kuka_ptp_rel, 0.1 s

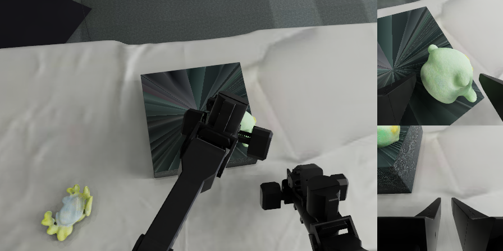R joints 6 106 34 34 4 3, 413 -222 58, 79 0 -62, 1 -100 1, 14. L joints -33 138 117 -29 2 -9, 517 -89 128, 51 -38 -77, -45 -89 13, 86. Camera 204 46 944, 37 -4 -93, -11 -99 0

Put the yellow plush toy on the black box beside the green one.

L: PTP_REL {A1 -0.07, A2 -0.93, A3 -0.72, A4 -0.16, A5 -0.05, A6 -0.06}
